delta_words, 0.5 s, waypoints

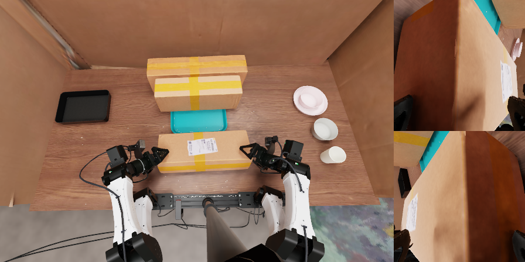R 218 774 170, -65 62 43, 59 77 -23, 94. L -160 772 154, 63 62 46, 56 -78 28, 94. Camera 900, 0 94 33, 100 1 0

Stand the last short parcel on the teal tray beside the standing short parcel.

R left 26 up 74 away 15 tipaway 6 ccw 3 tipleft 8 close 1 L right 24 up 76 away 19 tipaway 7 cw 3 tipright 8
